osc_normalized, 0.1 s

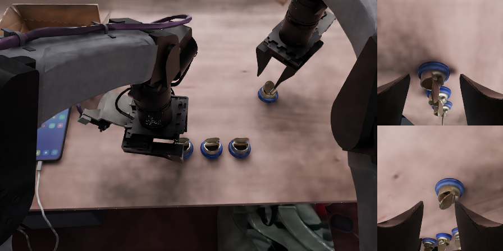R 485 -160 45, 8 2 -100, -66 -75 -7, 41. L 334 32 20, -1 1 -100, 100 -9 -1, 66. Camera 58 5 544, 52 1 -86, 2 -100 0

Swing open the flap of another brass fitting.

[0.001, 0.000, -0.007, 0.001, 0.009, 0.000, 0.03, 0.015, 0.002, 0.058, -0.014, -0.037, -0.093, -0.52]
